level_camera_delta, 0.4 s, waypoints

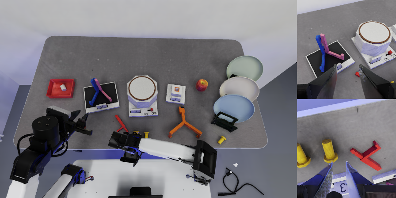R -54 864 180, -5 93 37, -98 -12 15, 17. L -231 634 220, 27 57 77, 94 0 -33, 31. Camera 942, 3 91 41, 100 -3 0

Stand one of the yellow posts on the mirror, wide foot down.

R515504486505487486499 L500500500500500500501
